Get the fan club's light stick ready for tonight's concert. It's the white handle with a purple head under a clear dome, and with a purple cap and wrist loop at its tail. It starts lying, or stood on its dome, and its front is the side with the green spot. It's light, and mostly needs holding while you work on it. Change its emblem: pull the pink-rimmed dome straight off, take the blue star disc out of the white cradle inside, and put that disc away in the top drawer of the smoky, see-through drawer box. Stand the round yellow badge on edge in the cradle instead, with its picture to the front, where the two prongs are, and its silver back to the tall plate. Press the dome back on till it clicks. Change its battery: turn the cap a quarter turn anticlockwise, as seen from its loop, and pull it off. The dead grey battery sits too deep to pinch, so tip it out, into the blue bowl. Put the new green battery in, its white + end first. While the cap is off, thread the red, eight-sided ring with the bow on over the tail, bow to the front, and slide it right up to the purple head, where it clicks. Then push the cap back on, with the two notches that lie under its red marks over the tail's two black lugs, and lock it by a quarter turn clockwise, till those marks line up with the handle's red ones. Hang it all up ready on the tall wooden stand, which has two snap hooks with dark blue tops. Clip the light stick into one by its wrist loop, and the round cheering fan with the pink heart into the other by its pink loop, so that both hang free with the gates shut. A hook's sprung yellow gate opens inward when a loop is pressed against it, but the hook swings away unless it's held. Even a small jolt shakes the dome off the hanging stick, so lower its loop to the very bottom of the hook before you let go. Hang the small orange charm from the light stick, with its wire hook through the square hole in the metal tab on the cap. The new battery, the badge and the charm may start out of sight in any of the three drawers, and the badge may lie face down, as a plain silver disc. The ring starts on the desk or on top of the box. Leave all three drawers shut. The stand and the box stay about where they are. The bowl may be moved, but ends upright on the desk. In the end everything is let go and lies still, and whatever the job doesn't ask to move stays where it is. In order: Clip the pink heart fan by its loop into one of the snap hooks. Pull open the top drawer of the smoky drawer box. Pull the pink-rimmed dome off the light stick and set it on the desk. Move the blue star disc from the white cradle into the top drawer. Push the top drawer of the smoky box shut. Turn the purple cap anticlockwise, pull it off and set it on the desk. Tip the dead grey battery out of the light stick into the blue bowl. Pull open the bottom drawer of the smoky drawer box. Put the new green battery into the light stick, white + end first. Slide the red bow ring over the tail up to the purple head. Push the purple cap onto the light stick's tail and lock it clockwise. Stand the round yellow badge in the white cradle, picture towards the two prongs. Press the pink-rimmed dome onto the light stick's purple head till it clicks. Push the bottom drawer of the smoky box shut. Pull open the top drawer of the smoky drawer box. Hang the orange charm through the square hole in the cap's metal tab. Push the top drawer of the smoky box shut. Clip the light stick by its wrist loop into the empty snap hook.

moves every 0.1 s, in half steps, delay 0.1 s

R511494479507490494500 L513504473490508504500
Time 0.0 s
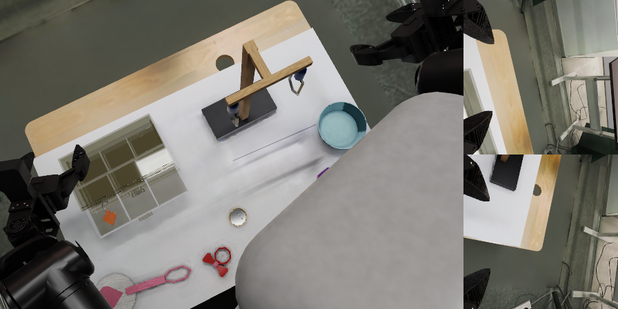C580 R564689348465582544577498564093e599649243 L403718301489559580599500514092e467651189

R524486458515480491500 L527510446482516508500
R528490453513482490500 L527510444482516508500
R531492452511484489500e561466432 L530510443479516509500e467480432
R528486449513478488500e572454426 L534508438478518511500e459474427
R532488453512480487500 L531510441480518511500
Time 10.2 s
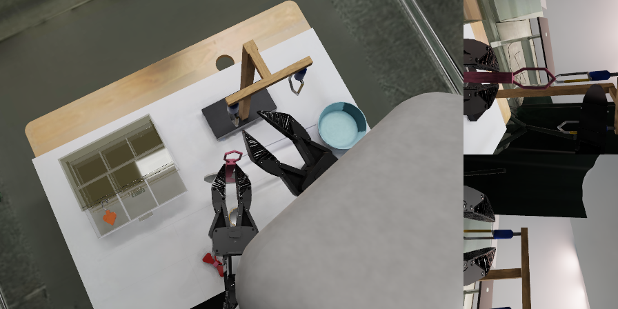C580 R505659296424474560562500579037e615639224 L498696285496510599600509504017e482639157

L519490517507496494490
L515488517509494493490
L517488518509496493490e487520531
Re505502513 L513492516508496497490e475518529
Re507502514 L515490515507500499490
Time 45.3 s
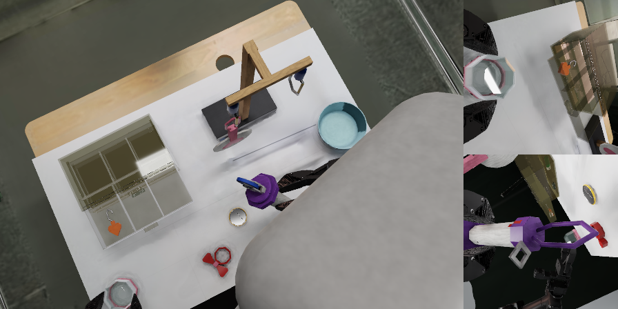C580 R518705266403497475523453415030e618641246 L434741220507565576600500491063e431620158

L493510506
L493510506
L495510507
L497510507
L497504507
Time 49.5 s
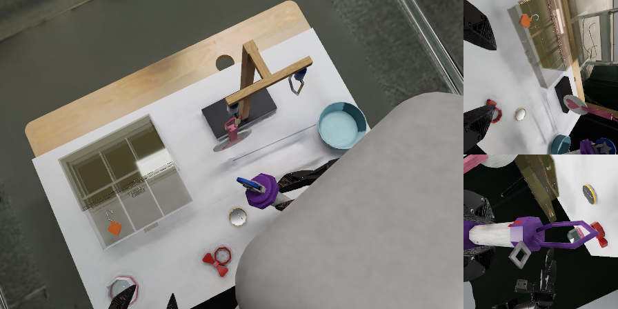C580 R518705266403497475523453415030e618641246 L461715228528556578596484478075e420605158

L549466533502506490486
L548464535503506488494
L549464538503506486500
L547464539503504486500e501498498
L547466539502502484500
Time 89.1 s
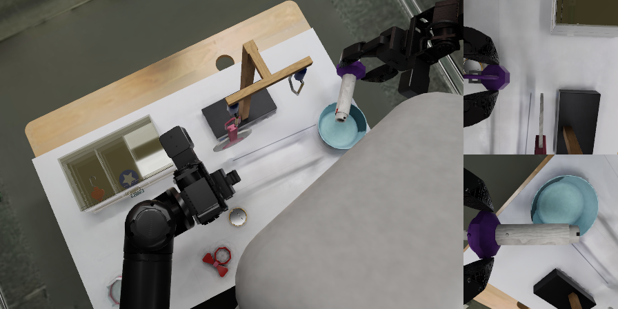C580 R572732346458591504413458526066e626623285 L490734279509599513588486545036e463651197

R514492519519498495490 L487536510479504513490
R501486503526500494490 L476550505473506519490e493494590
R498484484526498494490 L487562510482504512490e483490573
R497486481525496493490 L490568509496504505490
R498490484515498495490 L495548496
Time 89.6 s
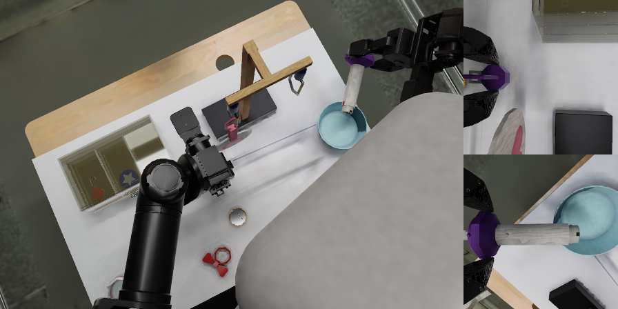C580 R573729349463590524410459517066e633620279 L487746281501600500590499543036e463650211

R497488486517498496490 L496526494
R500484496525500493490 L499518502
R494482482527498492490 L502510501e485494511
R495482476527498492490 L504502502e482494508
R494480472526498494490 L497504497
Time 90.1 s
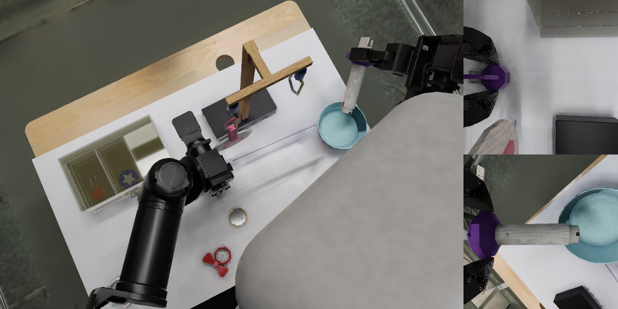C580 R573724348469584544408462507066e639617270 L487750281501600500590499543037e461649214

R493480471526498494490 L497504497
R493480471527500492490 L497502497
R491482470529500493490 L496502498
R490486468524500495490 L496502498e484496507
R493490471519500495490 L497504497e482494506
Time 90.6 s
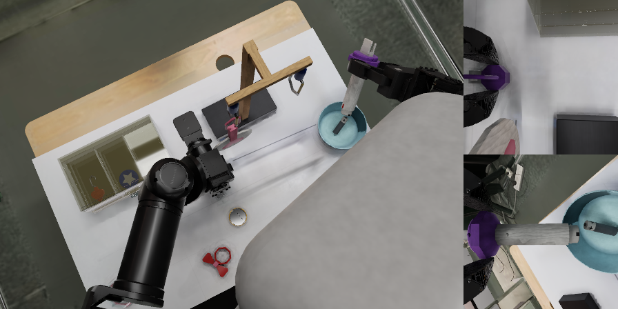C580 R572718343474571566405469497066e642618259 L487750281501600500590499543037e459649214

R493488480517500496490 L497504497
R495496485507500499490 L497502497
R498498488505500498490 L497502497
R498492495510500498490 L497502497
R496496490509500499490 L499502497
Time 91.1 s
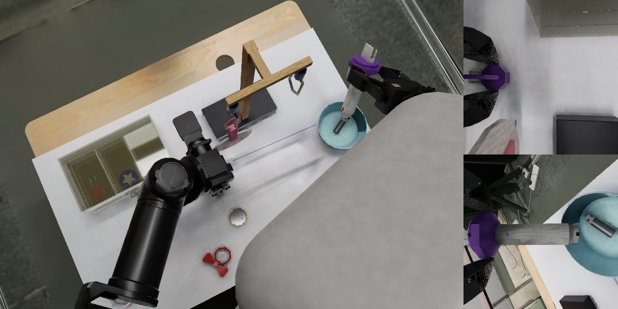C580 R571715341476565572404471494066e641620254 L487750281501600500590500543036e458648215

R498496488507500499490 L499502497e487494505
R499496491508500497490 L499502497e484494507
R498496490510500498490 L497504497
R499500493 L499502497
R500504494
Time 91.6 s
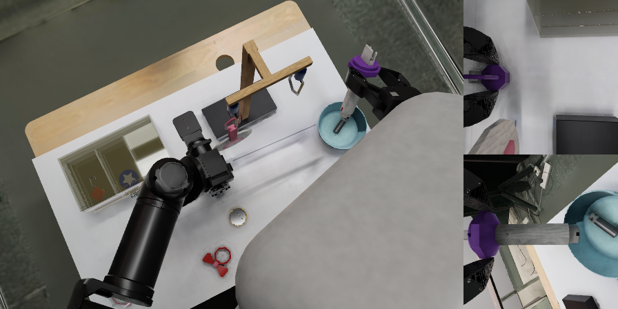C580 R570714339477560577404473491066e641620252 L487750281500600500590500543036e456648216

L499502497
L499502497
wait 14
R499470497 L499502497500500500525
R495440496 L499502497500500500525
R493430497 L499502497500500500522
R481460479487506510490 L504500500500500500510
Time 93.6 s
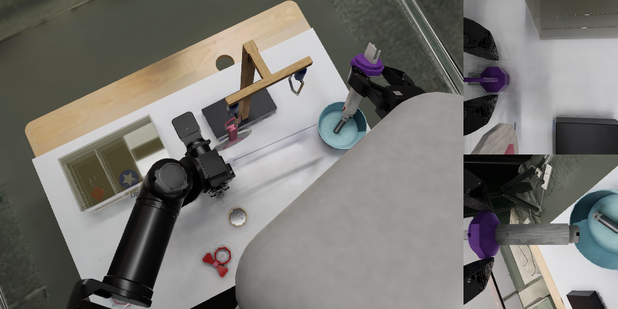C580 R569704338477561576404472494066e643617252 L486750280500600500590500543058e455648215

R468488461475512520490
R462498456475512520490 L504470500
R464502461476512516490 L504440500e479496487
R470502468481510514490 L504440506e477494488
R470498473483510515490 L500440506
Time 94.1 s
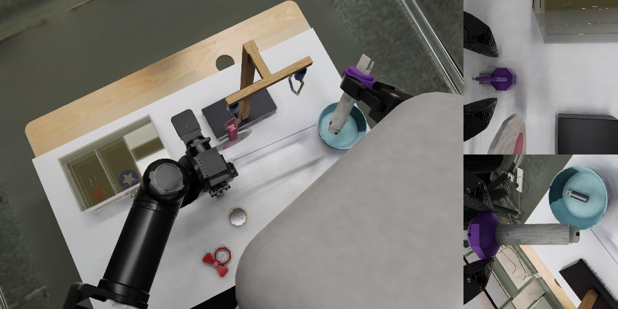C580 R562705328475571566409460510066e645615251 L486742280500600499590501543060e453647213

R468502467481510516490 L502430505
R471500471483508515490 L504438506
R470500468481510516490 L478454500512496503500
R466502462478512517490 L453460494522492505500
R471502471484508513490 L457472489517494505500e453486446
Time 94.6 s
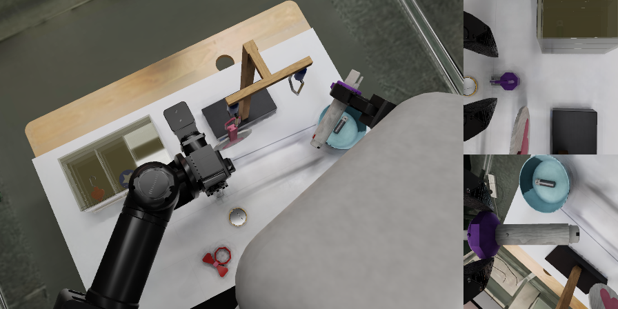C580 R554706319471579554418450528066e643618248 L480728279497600508589499546060e446645204

R470500473484508513490 L454482485519496506500e454480444
R467502465481510516490 L446488484526496506500
R469500470483508515490 L446492478519494506500
R468502467481510516490 L451500478524500505500
R461502458475514520490 L447508480534504507500
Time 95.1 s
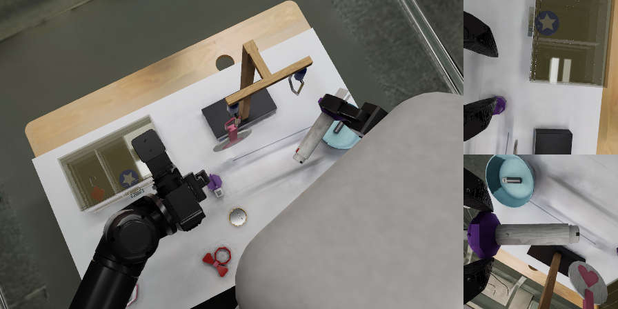C580 R547707310464583542428447545066e640621244 L467726277490595531588493547060e437639187

R454500453471516523490 L440520462532504511493
R456500456474516522490 L444526462533504509493
R473500476486508514490e493508495 L469518470517502505494
R474500474484508513490e494506498 L470530468514500508500
R465502464477512519490 L459534485528502511500
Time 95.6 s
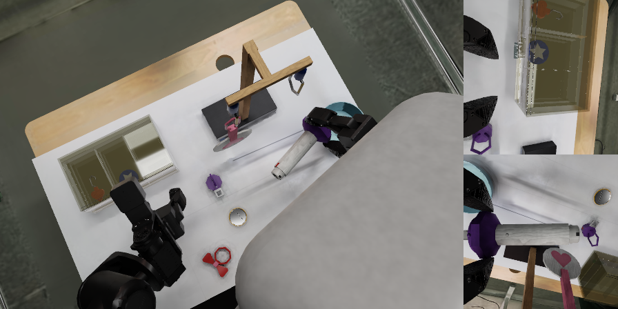C580 R539708301457585531441447561066e638624240 L455730274484583553589489544053e433633173

R471500471484508513490 L473536471514502508500
R478500476487508510490 L478544476506498511500
R470502468481510514490 L468548498516496519500
R471502466481510516490 L475558487513498516500e556534495
R470504464478510517490 L480558496510498513500
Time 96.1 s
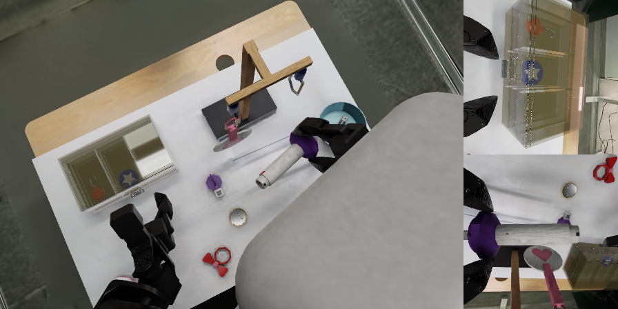C580 R531708292447582520456453576066e634627235 L446742270473571565591497542053e440636171

R464504457475514520490 L463552515511494515500
R459504453472516521490 L468530530507496509500
R458504450472514521490 L480510537
R457504452472514521490 L489498528500500500460
R459506453472516521490 L497498514500500500460
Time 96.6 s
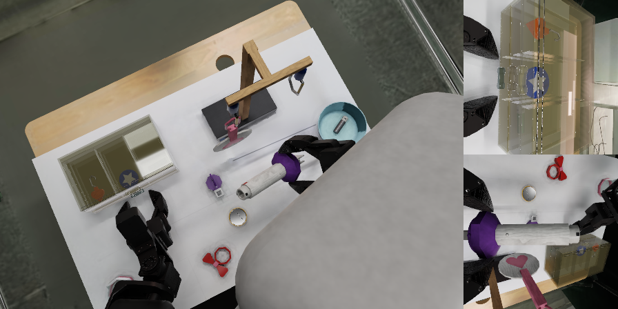C580 R521709281435576509472466590066e630629229 L441747275468567567590500543045e447641174

R463506454475514520490 L500498504500500500460
R470504462478512517490 L498498504500498500467
R475504470482510512490 L498498504500498500467
R485502483491506507490 L498498504500500500467
R487500484492504508490 L498498504
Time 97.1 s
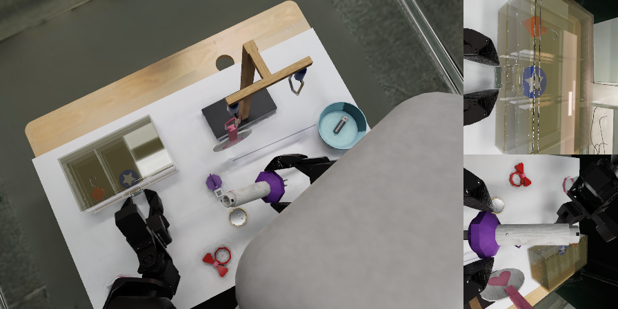C580 R514710273426568503485480597066e626631224 L441747275468567567590500543034e447642174

R487500484491504507490 L498498504
R489502485491504507490 L500498504
R488500487493504506490 L500498504
R491500490494504504490
R491500490494504504490
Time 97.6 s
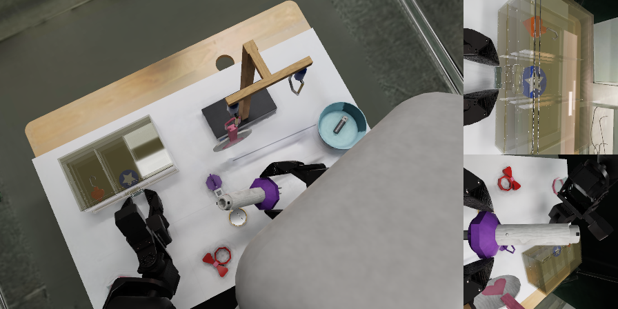C580 R511710269423564501490486599066e624632222 L441747275468567567590500543034e447642174

R493500491496502505490
R493500491496502505490
R493500491494502504490
R494498493
R497498497
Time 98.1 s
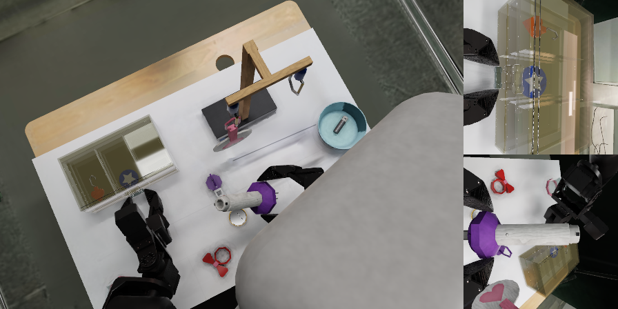C580 R510711268421562500492489599066e623632221 L441747275468567567590500543034e447642175

hold
hold
hold
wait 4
L507500483
L516500467
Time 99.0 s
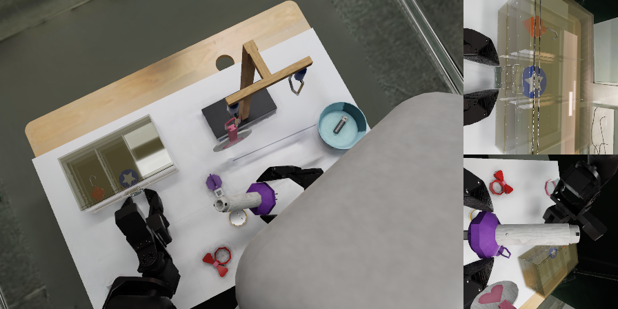C580 R510710268421561500492489599066e623632221 L441747275468567567590500543034e447641173

L528500442
L531500435
L525502450
L520504456
L520504456
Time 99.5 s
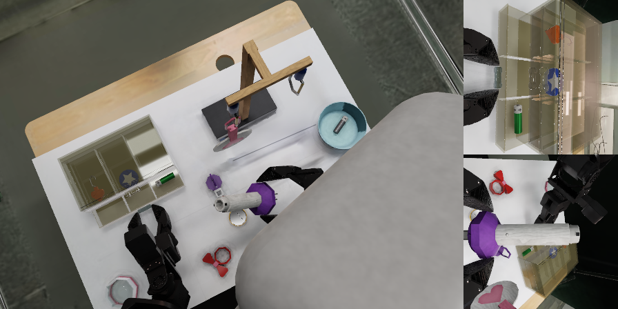C580 R510710268421561500492489599066e623632221 L446747264468567567590500543034e448639168

L521504455
L518504462
L515504469
L513504475e513496484
L512504477e513496484
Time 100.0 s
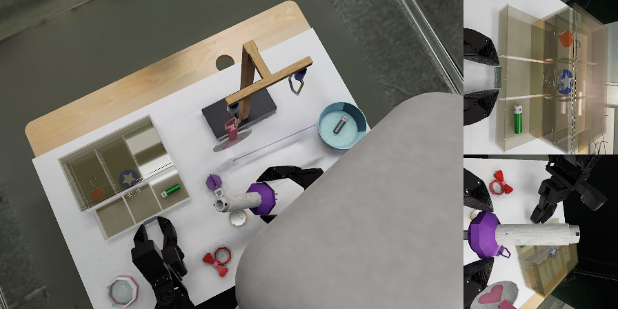C580 R510710268421561500492489599066e623632221 L449747258467566567590500543034e450638164

L512504477
L510504476
L510504476
L508504480
L506504485
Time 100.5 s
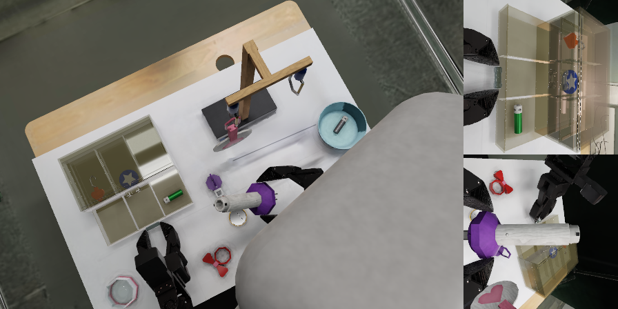C580 R510710268421561500492489599066e623632221 L451747255467566567590500543034e451637162

L505504487
L505504489
L505504489
L505504489
L505504489
L505504489
L504504491
L502502494
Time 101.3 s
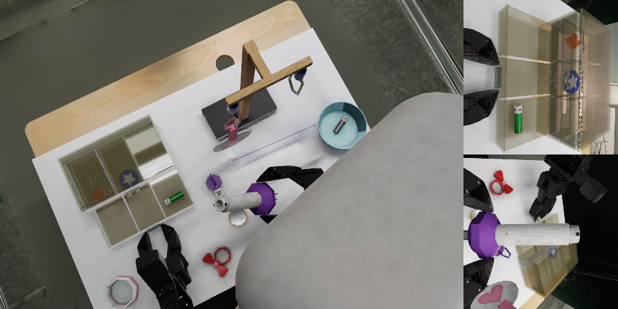C580 R510710268421561500492489599066e623632221 L451747254468567567590500543034e451637162

L502502496
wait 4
L501502498500500500517
L501502498500500500517
L501500498500500500515
L500500500500500500507
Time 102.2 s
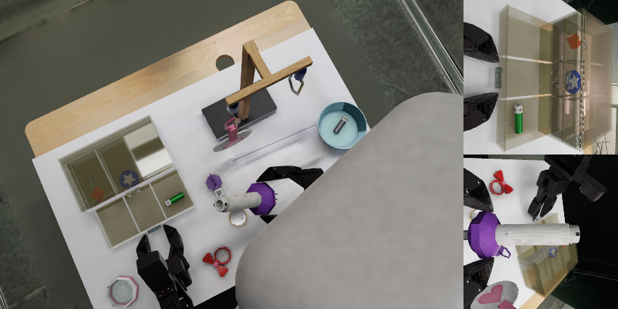C580 R510710268421561500492489599066e623632221 L451747253468567567590500543048e451637161

hold
hold
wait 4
L503478482497506501500
L509458463497514501500
L500462463493526501500
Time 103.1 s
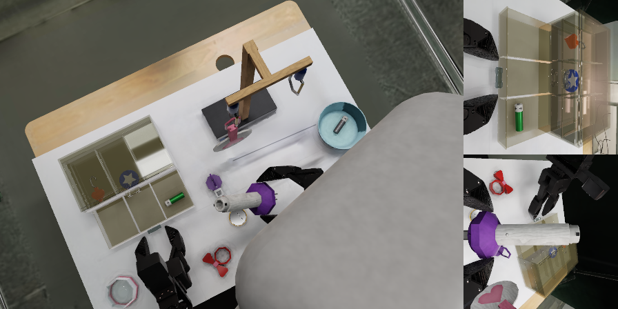C580 R510710268421561500492489599066e623632221 L452743250470567568592501539049e446633160

L491476475488534504500
L479478487490538504500
L481478488490538504500
L477478486490536504500
L480476490490538504500
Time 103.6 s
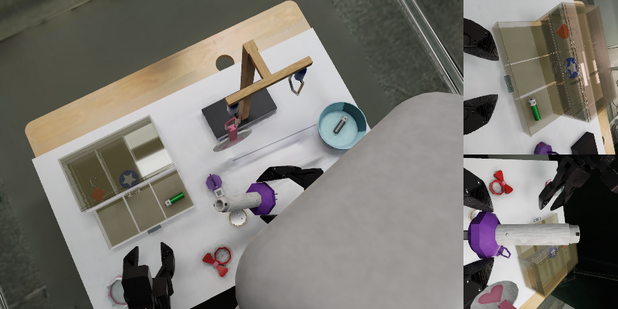C580 R510710268421561500492489599066e623632221 L449738244493575566600506504049e428619160

L479478489488538504474
L479478493490538504474
L482480497490536504480
L486482498490536504492
L490484504490538504500
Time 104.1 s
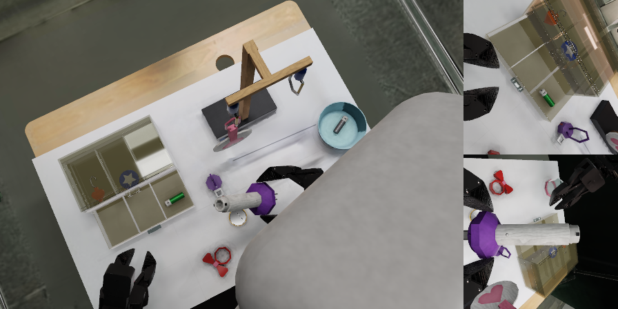C580 R510710268421561500492489599066e623632221 L446734242512582556595508469025e417608165

L491486507490538504500
L495488513490536504500
L498490516490536504500
L509492532488534508500
L516494545487532512500
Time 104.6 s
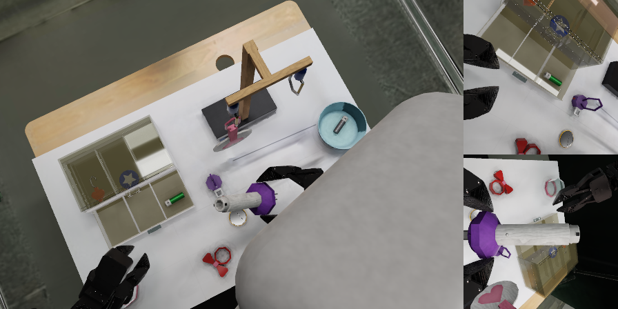C580 R510710268421561500492489599066e623632221 L445733242523588541581506441024e414606170

L533496566487528510500
L541502573487526510500
L538502561493520506500e524562531
L540504560494518504500e525560539
L537512556491518507500
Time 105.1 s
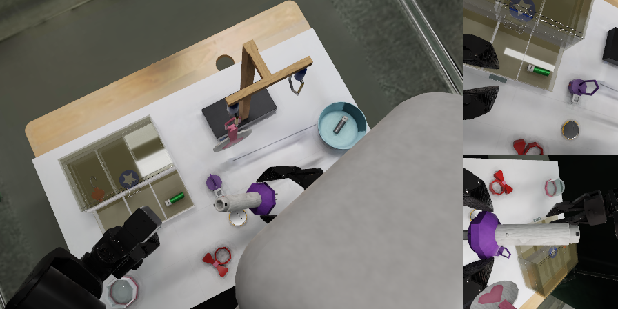C580 R510710268421561500492489599066e623632221 L453734255522594524565504424024e418619178

L540508566493518506500
L528506542494512504500
L521506533494510504500
L518508529494510504500
L521504533497510503500
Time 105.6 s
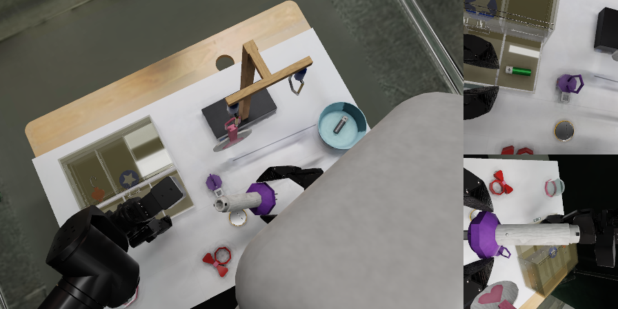C580 R510710268421561500492489599066e623632221 L460736266521597516555502417024e422628190

L515504526497508503500
L511504520497506503500
L508504516497506503500
L507504514
L507502514497504501500
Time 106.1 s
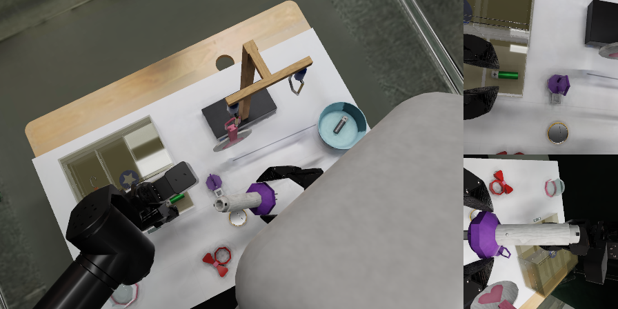C580 R510710268421561500492489599066e623632221 L463737270519597512550501414024e424631198

L507502514497504501500
L507502516499504502500
L503502508
hold
hold
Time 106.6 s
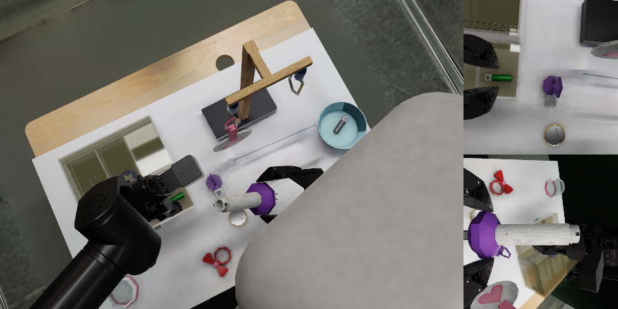C580 R510710268421561500492489599066e623632221 L464738272519598510548500412024e427633203

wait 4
L504516502493500512500
L507530503489502521500
L521520507493504512500
L512520503494502510500
L501522503492500514500
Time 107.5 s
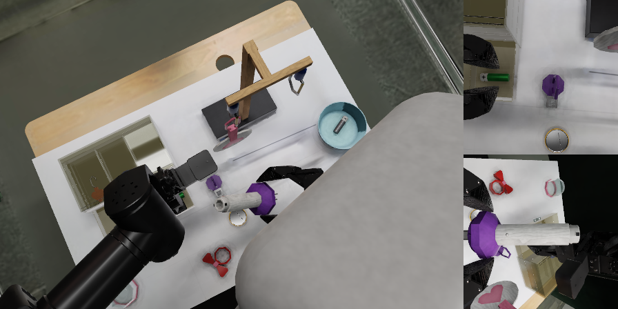C580 R510710268421561500492489599066e623632221 L465743273506600504548500412024e431636209

L510520502493500512500
L507514503494500508500
L502514501
L499514502
L500516500
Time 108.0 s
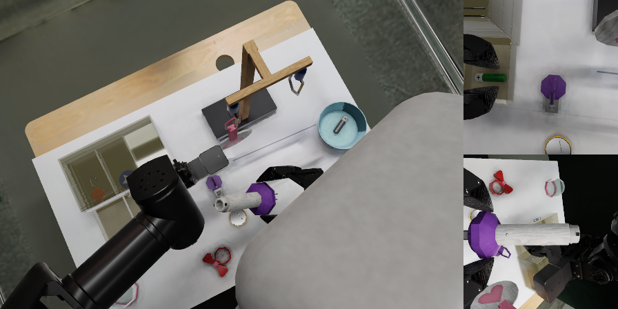C580 R510710268421561500492489599066e623632221 L466747273500600499548500412024e436639215

L503516499
L503510497
L503504497500500500476
L503502499500500500476
L503502499500500500485
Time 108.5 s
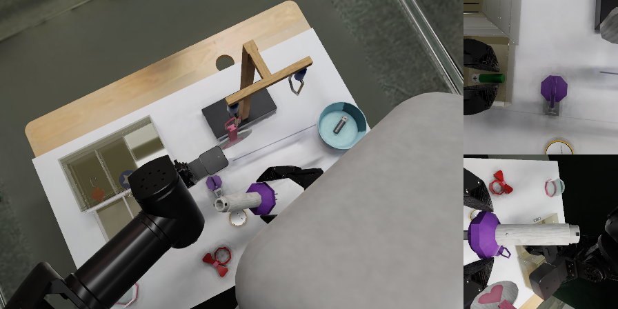C580 R510710268421561500492489599066e623632220 L466749273500600500548500412013e437639215

L501502498500500500488
L501502498500500500488
L501502498500500500488
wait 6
R497502501494514508490 L501488498
R495504502491526518490 L501478498
R499510497489526517490 L502452501502500496490
R501512498490522513490 L503430508
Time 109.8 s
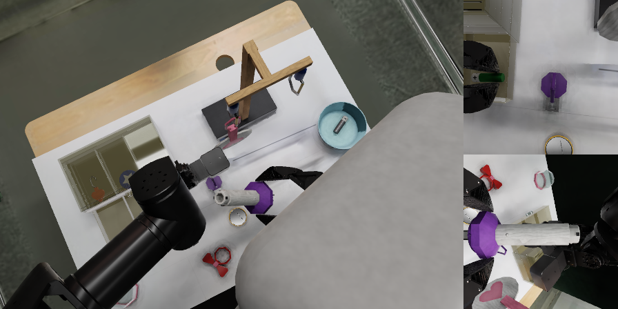C580 R508710268416553508506494600066e622631217 L467745272501600499548499412013e435638214

R499508502490520513490 L502420512504500495490
R503506499492512508490e502498501 L504446512505502498490
R502506501495512507490e505500504 L511450511508500490490
R497504501494516510490 L526438511509500482490
R496506498490518513490 L526428515511498479490
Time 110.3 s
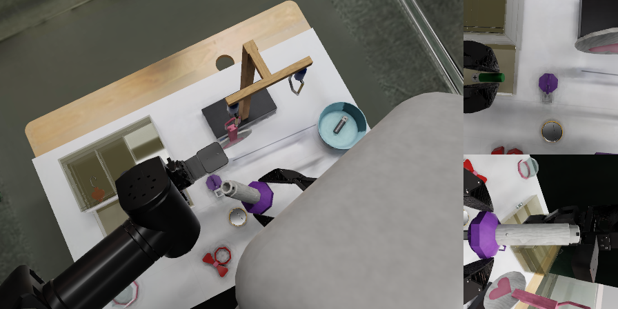C580 R508711269413545518521502598066e620631215 L470729273508600504548500412013e429634211

R499506497494512508490 L519450512508500486490
R499506497494512508490e502502505 L518450509510500487490
R496502500493516512490e500504506 L528438510510500480490e488494461
R497506497491516511490 L527428513513498479490e490494457
R496506498494512508490 L517450511508498486490
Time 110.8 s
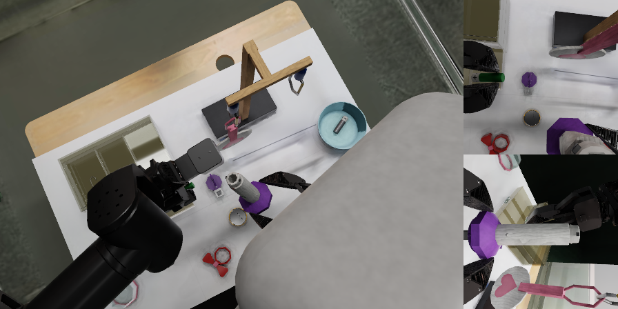C580 R507712269412538528534511593066e618632214 L476715276524596512548499412013e425631203

R496504500494514508490 L520450510508498486490
R497504503493518512490e492510508 L527438513510500480490
R496504500491520516490e493512512 L530428517514500477490
R495508496494508508490 L513454512509498489490
R494506498494512508490 L517456511510498487490
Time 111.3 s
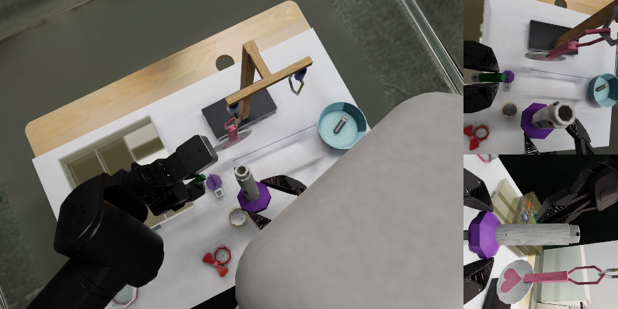C580 R507712269413530539546520587066e614634214 L483701278538590520548499412013e423630195

R494500504492520514490 L531444515511498479490
R494506498490518513490e482514508 L525440517513496479490
R496508500489522515490e479520515 L525444519513486479490
R493506501490526520490 L530444517513478475490
R490508494493514512490 L536444517514476471490
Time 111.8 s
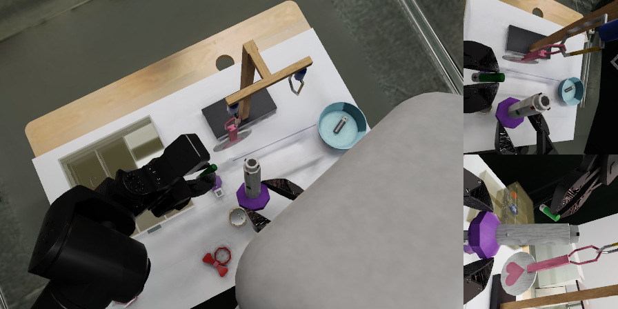C580 R506713271418522553558534574066e610637215 L490689282552579532556497417013e427632187

R493506495 L535446519514474471490
R500500504e518508529 L535450519512474470490
Re521508533 L535452519513474469490
R494498498 L533456520512474470490
R494498498 L535458519512474470490
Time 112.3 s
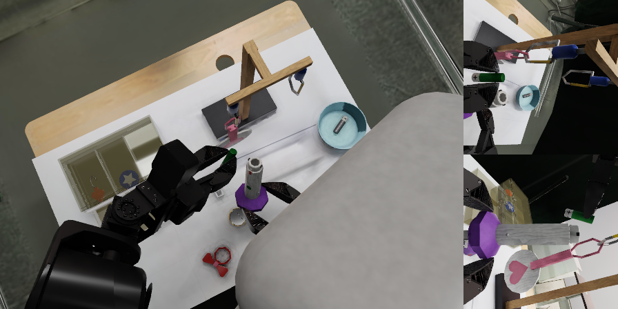C580 R506714270419522554558535573066e608639217 L499678286560560553572489431013e441638173

L537456520514476471490
Re511504520 L533462516511478474490
Re514504523 L520474508507486483490e557506472
L519480506507486483490e556502469
R496498498 L522480509508482480490
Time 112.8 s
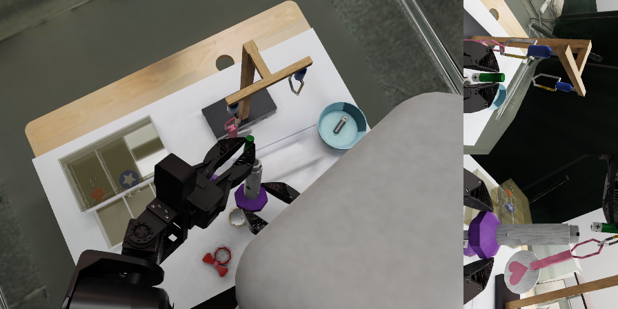C580 R505714270419522554558535573066e609640220 L507669291559540570580479444013e457640163

L516492502504488484490
L506506496500496494490
Re510502517 L500510494
Re511504520 L500510494
L500510496
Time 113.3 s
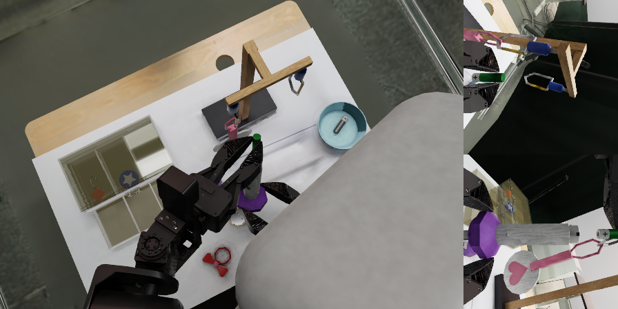C580 R505714270419522554558535573066e610640221 L509671290558537573581476447013e463639159

L500510496
L502508494
L502506494
L502506494
Re507502514 L502504496
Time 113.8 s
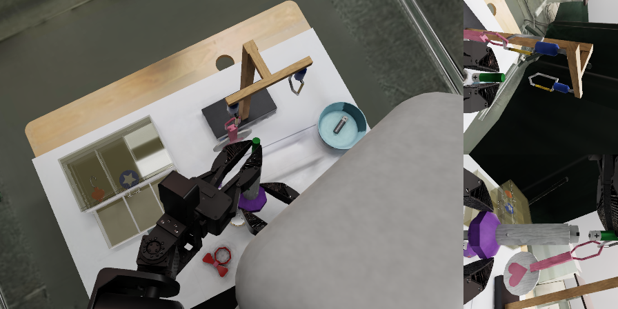C580 R505714270419522554558535573066e611641223 L509673289558537573581476447013e463638158

Re507502514
hold
hold
hold
hold
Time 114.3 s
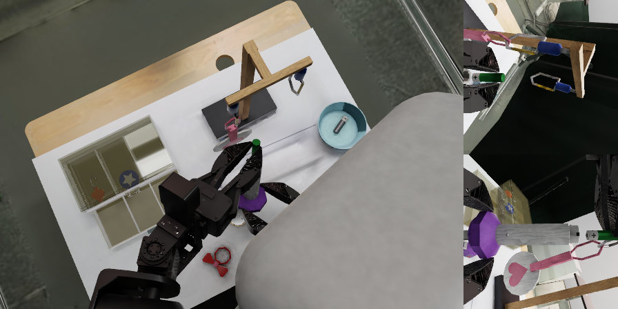C580 R505714270419522554558535573066e611641224 L509673288558537572581476447013e463638157

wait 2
L498502499
L495506496504500502490
L494514493
L498518490
L497516492
L497516492
